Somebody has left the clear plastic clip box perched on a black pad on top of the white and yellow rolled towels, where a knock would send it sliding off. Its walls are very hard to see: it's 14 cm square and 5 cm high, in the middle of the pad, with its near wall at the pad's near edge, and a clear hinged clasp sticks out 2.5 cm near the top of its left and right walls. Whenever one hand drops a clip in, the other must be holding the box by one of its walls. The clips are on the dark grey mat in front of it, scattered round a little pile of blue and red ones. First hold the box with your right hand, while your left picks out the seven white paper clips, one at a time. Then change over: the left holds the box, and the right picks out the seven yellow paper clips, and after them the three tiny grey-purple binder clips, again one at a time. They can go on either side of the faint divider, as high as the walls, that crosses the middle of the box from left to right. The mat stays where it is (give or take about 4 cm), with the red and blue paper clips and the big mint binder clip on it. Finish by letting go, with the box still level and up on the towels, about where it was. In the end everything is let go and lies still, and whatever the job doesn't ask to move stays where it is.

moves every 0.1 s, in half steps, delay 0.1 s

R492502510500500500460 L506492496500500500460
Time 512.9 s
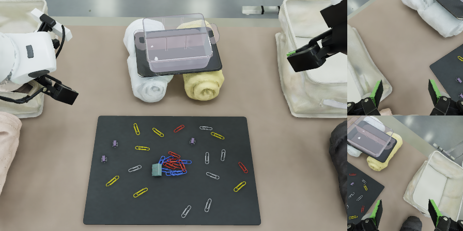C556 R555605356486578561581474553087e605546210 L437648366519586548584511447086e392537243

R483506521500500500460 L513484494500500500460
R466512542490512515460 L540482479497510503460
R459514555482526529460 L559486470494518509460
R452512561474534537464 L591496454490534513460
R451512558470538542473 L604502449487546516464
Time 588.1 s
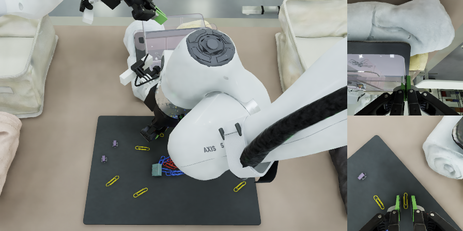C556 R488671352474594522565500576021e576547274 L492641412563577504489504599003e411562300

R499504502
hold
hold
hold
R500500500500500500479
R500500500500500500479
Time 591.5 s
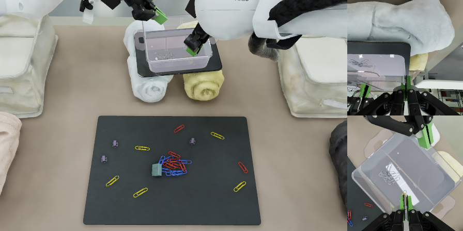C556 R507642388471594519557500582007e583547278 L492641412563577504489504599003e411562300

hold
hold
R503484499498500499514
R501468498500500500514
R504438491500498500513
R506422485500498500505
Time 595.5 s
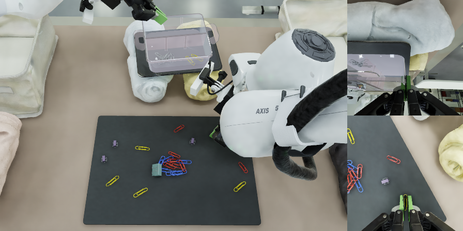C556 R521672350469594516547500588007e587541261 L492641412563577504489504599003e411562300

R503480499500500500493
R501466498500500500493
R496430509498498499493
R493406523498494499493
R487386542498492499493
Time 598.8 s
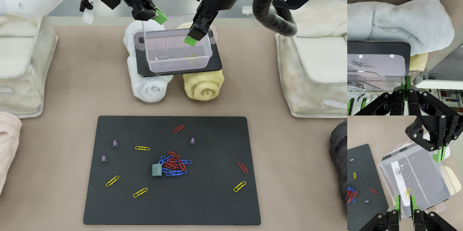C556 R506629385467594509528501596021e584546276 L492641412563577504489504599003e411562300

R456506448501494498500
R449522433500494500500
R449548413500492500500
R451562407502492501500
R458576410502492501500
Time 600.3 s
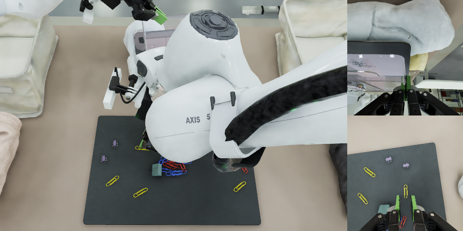C556 R482663341466594504513501599021e578545269 L492641412563577504489504599003e411562300

hold
hold
R490520503
R483538504
R483544504
R487532506
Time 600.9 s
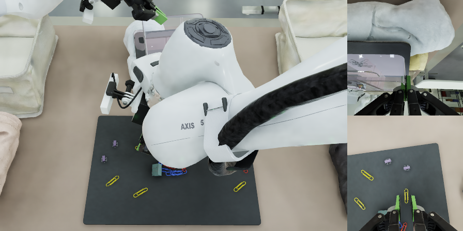C556 R480670341466594504513501599021e576547272 L492641412563577504489504599003e411562300

R497514503
R497508501
R501504503
hold
hold
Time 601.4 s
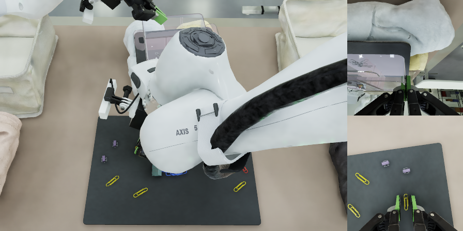C556 R479672341466594504513500599021e574548275 L492641412563577504489504599003e411562300

hold
R502500501500502500479
R502500501500502500479
R502500501500500500482
R500500500500500500492
R501486503500500500493
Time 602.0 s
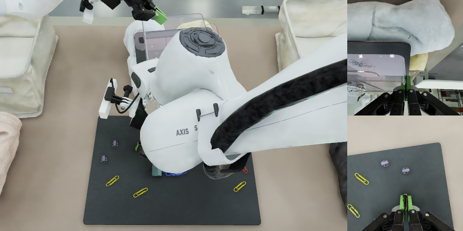C556 R479672341466594504514500599007e574548274 L492641412563577504489504599003e411562300

R502474505500500500493
R513440520500496500493
R523418533498492499493
R533402552498488499493
R534404561498484499493
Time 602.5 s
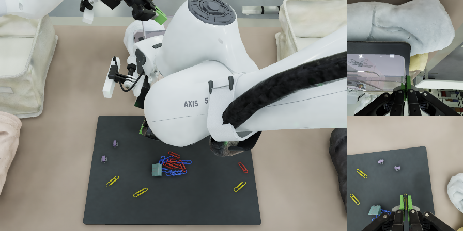C556 R483659348466594504510499600007e578546271 L492641412563577504489504599003e411562300

R537408569497484501493
R541408570496482500493
R543410571497482501493
R540414572498482499493
R541432575497484501493
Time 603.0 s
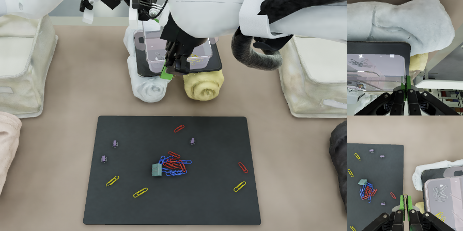C556 R495633369466594498493499600007e583546274 L492641412563577504489504599003e411562300

R545444576497484501493
R540470561497488501493
R533490547498490499493
R522524532500492500493
R520544530500492500493
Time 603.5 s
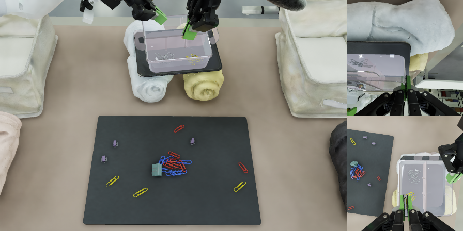C556 R505627383467594494484500599007e583549282 L492641412563577504489504599003e411562300

R514562519499492502493
R504564510499494502493
R499546502
R496526499
R497504497
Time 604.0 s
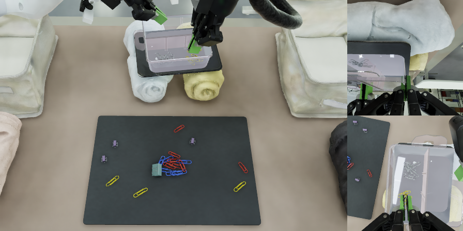C556 R508642387467594492479501598007e583553288 L492641412563577504489504599003e411562300

R497500497
R496496499
R497496497
R499496497
hold
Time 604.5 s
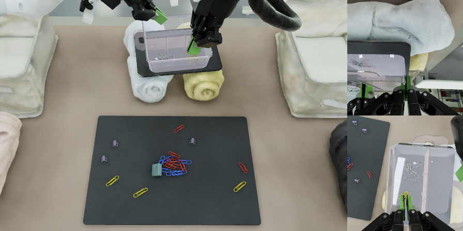C556 R507642387467594492479501598007e583553288 L492641412563577504489504599003e411562300

hold
R499486497500500500514
R499472497500500500514
R497440492500496500514
R494418487500494500505
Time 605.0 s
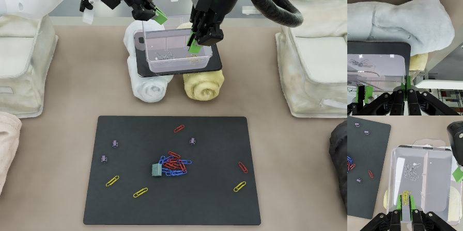C556 R507636386466594492478500598021e583552286 L492641412563577504489504599003e411562300

R487420473501494498500
R481440460499494497500
R473478444499492497500
R470498434501492498500
R466526413500490500500
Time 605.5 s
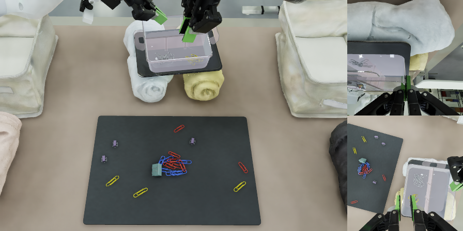C556 R501623375468594489470501596021e583548279 L492641412563577504489504599003e411562300

R463540399502488501500
R464554395502488501500
R467556399502488501500
R468560401500486500500
R469562404500486500500
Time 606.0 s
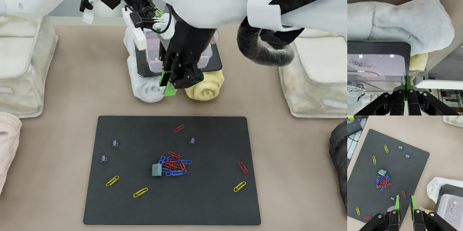C556 R492636347470594485458501591021e583543267 L492641412563577504489504599003e411562300

R469564404502488501500
R469564404501488503500
R472568409501490503500
R472570418499490502500
R479564438502492501500
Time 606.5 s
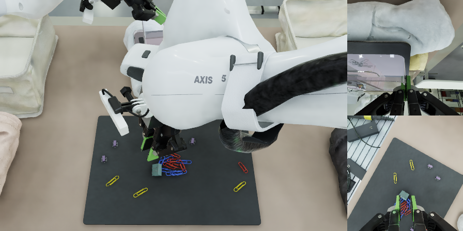C556 R485652324471594482449501586021e582542261 L492641412563577504489504599003e411562300

R482556454
R489540478
R495528491
R495510502
R497504501
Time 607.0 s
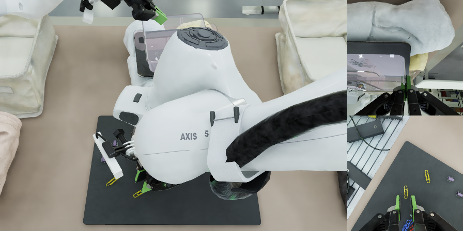C556 R482663316471594482447500585021e580542262 L492641412563577504489504599003e411562300

hold
hold
R491518496
R485536494
R485542494500498500500
R490534498
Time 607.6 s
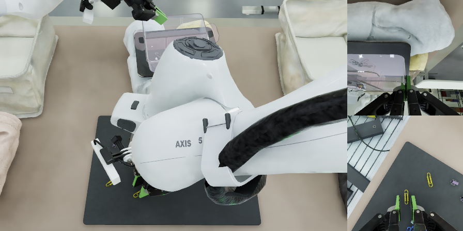C556 R480668315471594481447501585021e578543265 L492641412563577504489504599003e411562300

R495514502
R497510501
R499504502
hold
hold
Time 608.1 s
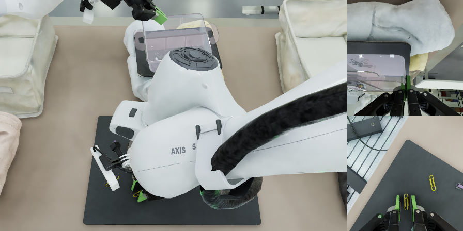C556 R480672314471594481446501584021e577545268 L492641412563577504489504599003e411562300

hold
R499500502500500500479
R499500502500500500479
R499500502500500500482
R499500502500500500492
R500488504500500500493
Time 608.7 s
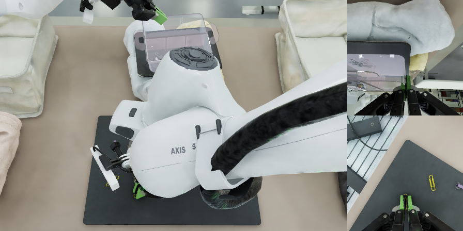C556 R480672315471594481446500584007e577545267 L492641412563577504489504599003e411562300

R502476507500500500493
R512448529500500500493
R524428548
R534418572
R535422581498496499493
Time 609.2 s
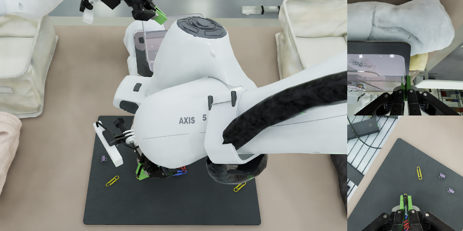C556 R482660323471594482447499585007e580543265 L492641412563577504489504599003e411562300

R534426587
R535428589
R535432589498496499493
R535434591
R534434593
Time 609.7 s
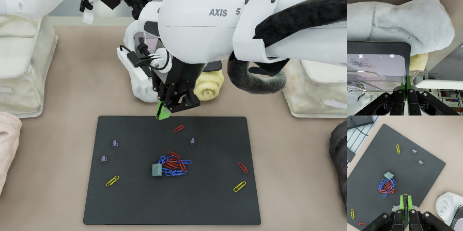C556 R493640349471594481445500583007e583545271 L492641412563577504489504599003e411562300

R535436596498496499493
R537444596
R537448601
R533468591500496500493
R528484580
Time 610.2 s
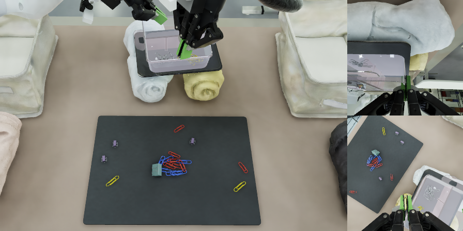C556 R503628373472594481444500583007e583550283 L492641412563577504489504599003e411562300

R519520559
R518540548
R509558527
R502562516
R499546504
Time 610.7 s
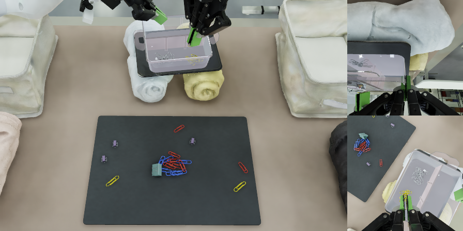C556 R507637386472594480443501582007e582557294 L492641412563577504489504599003e411562300

R500528500
R501504498
hold
R499496497
R499496497
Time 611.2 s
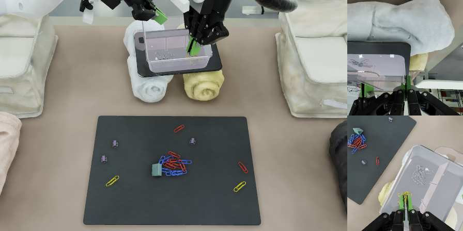C556 R508642387472594480443500582007e582558295 L492641412563577504489504599003e411562300

hold
hold
R499484497500498500514
R501470498500498500514
R505440487498498499514
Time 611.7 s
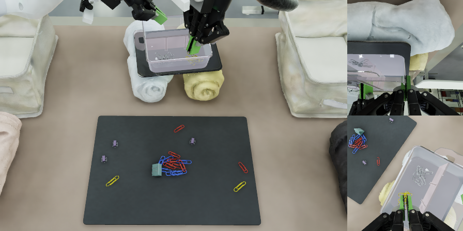C556 R507640387472594480442500581012e582557294 L492641412563577504489504599003e411562300

R509422478498500499505
R517430453
R521452435
R532496409500498500500
R536516394
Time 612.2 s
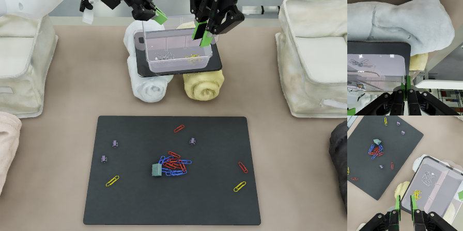C556 R512625373473594479441501581021e585549280 L492641412563577504489504599003e411562300

R543542386
R541550391502498501500
R541560398
R541562402
R540566404501498503500
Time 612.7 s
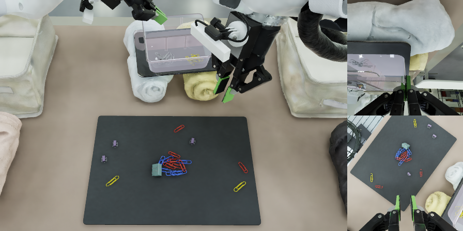C556 R523638345474594478440501580021e590540256 L492641412563577504489504599003e411562300

R540568406
R535574411
R535574417502498501500
R525568437
R518560455
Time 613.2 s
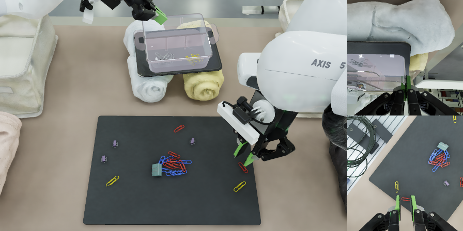C556 R532655324474594478438501579021e593538241 L492641412563577504489504599003e411562300

R506542479
R501528492
R496510500
R497504501
hold
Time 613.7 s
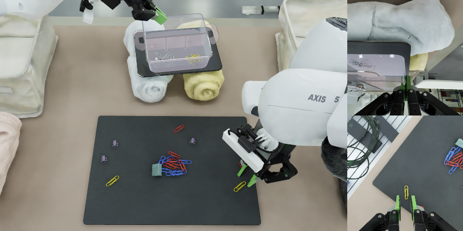C556 R534664319473594478438501579021e593538240 L492641412563577504489504599003e411562300

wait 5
R491518496
R485536494
R485544494
R492536499
R496518499
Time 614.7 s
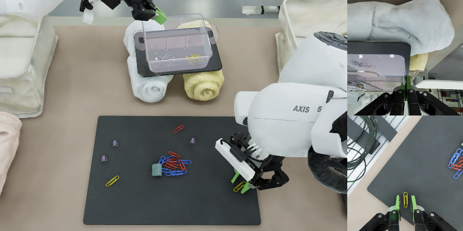C556 R532670318473594478438500578021e591538244 L492641412563577504489504599003e411562300

R498510499
hold
hold
hold
hold
R500500500500502500479
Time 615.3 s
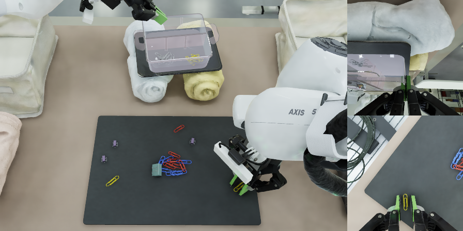C556 R531672318473594478438500578021e591539246 L492641412563577504489504599003e411562300

R500500500500502500479
R502500501500500500482
R503500499500500500492
R501488503500500500493
R500476506500500500493
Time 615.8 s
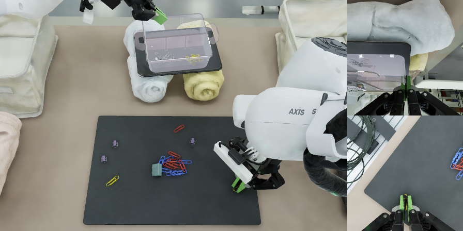C556 R531671318473594479438500579007e591539246 L492641412563577504489504599003e411562300

R491446529501500498493
R483428547
R476416570
R475420580
R470424591499498497493
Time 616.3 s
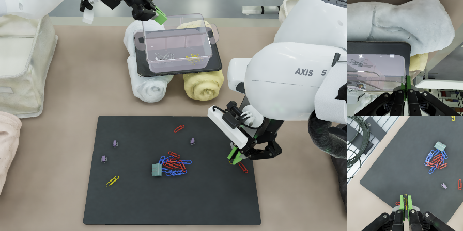C556 R527656330473594480438499579007e591539247 L492641412563577504489504599003e411562300

R468426591
R468426591
R469428593499498497493
R468432597
R465434598499498497493
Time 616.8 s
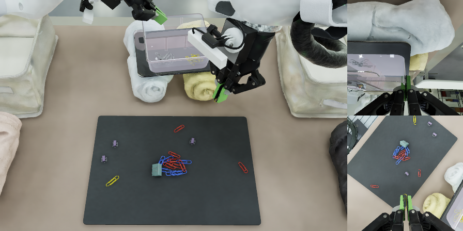C556 R518635357474594480437499578007e588543266 L492641412563577504489504599003e411562300

R467442599
R467448599499498497493
R470474587
R473492573
R480524555
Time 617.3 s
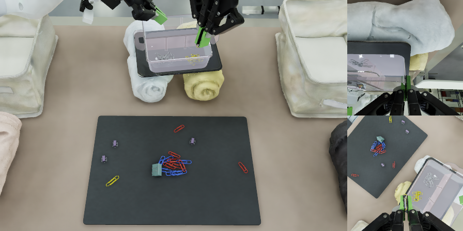C556 R510627380475595479436500577007e583552287 L492641412563577504489504599003e411562300

R485542543501498498493
R492562527
R495564517
R500544504
R502526501
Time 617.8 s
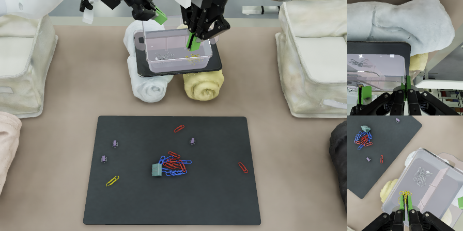C556 R507640387476595479436501576007e581559296 L492641412563577504489504599003e411562300

R501506498
hold
hold
hold
hold
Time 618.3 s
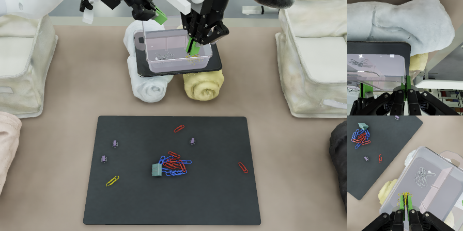C556 R507642387476595479436500576007e581559296 L492641412563577504489504599003e411562300

hold
R502486501501500498514
R503470499501500498514
R494440489500500500514
R487422478498500499505
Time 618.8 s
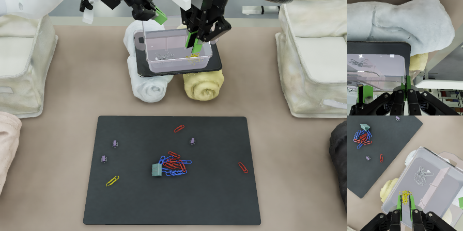C556 R508638386477595480435500576019e580558294 L492641412563577504489504599003e411562300

R470434456
R461458441
R444500418499498502500
R437520404
R436542397
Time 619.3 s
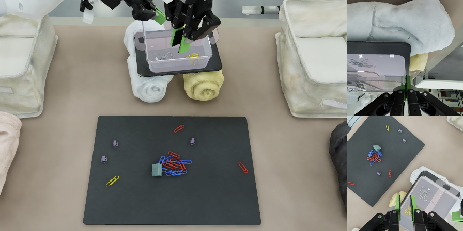C556 R496628368477595478434501575021e579552285 L492641412563577504489504599003e411562300

R438548402499500502500
R441556405
R440558407499500504500
R439562409
R441564410
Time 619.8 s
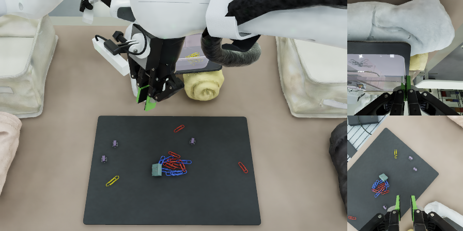C556 R481641345476594477433501574021e578548277 L492641412563577504489504599003e411562300

R443568415499500502500
R446570418
R458566443499500502500
R467562459
R484544481
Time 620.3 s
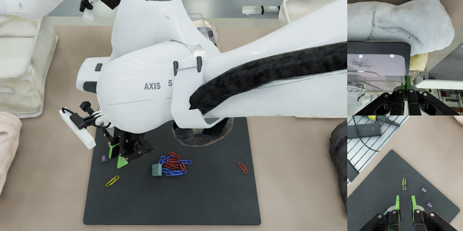C556 R469658325476594476433501574021e573549275 L492641412563577504489504599003e411562300

R490530492
R496510500
R497502501
hold
hold
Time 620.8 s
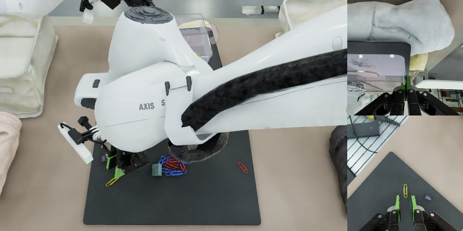C556 R468664323475594477433501574021e571550277 L492641412563577504489504599003e411562300

R490518494
R484536487
R482544486499498502500
R488534493
R496514500
R498508499
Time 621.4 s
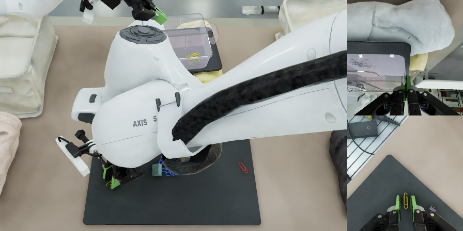C556 R465671321475594476432501574021e569552279 L492641412563577504489504599003e411562300

R498504499
R498504499
hold
hold
R498500499500500500479
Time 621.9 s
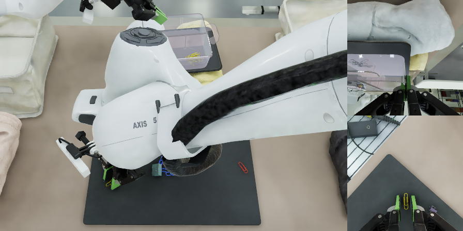C556 R465672321475594476432501574021e569553280 L492641412563577504489504599003e411562300

R498500499500500500479
R497500501502500501482
R497500501500500500492
R501488503500500500493
R504476506500500500493
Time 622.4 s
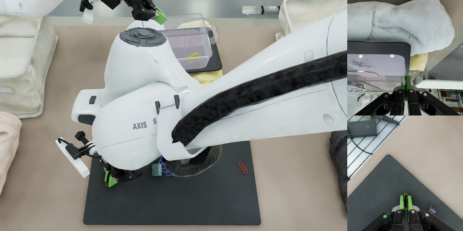C556 R465672321475594476432500573007e570552279 L492641412563577504489504599003e411562300

R520446532500506500493
R534428550501512498493
R547418572501516498493
R549424578499518497493
R550428585498520499493
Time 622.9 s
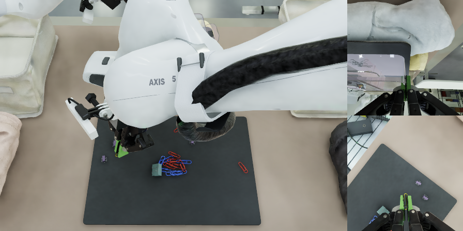C556 R472657333474594480440500580007e574549276 L492641412563577504489504599003e411562300

R551428589500520500493
R551432587500522500493
R552434585500522500493
R555436589500522500493
R557436589500522500493
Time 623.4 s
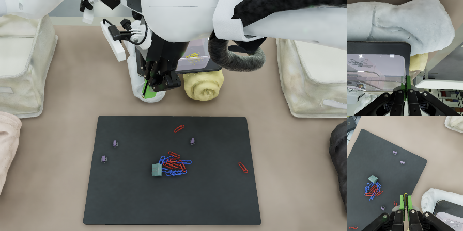C556 R486639358470594486457500590007e579548277 L492641412563577504489504599003e411562300

R560442588498520499493
R559450590498520499493
R553470577497518501493
R548484564499514502493
R539514543500510500493
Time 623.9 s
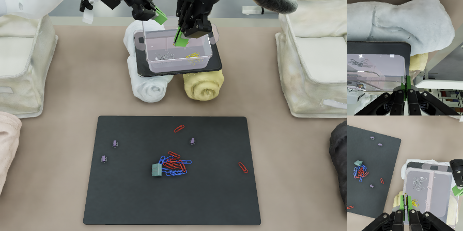C556 R501628380468594491475501597007e582550283 L492641412563577504489504599003e411562300

R531532536500508500493
R519558523500508500493
R513566516501508503493
R505550504
R500528500
